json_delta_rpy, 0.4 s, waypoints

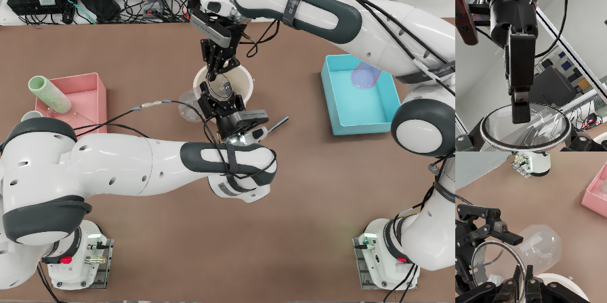R 435 49 365, -39 37 -84, 69 72 0, 7. L 419 40 351, 92 34 19, 38 -70 -60, 86. Camera -62 -14 1057, 35 2 -94, 0 -100 -2

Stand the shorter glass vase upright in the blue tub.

{"right": {"position": {"x": 27.5, "y": -1.4, "z": 8.6}, "rotation": {"roll": -0.5, "pitch": -0.5, "yaw": -1.1}, "grip": 0.00}, "left": {"position": {"x": -51.8, "y": -7.8, "z": -14.8}, "rotation": {"roll": -0.2, "pitch": 0.0, "yaw": 1.9}}}
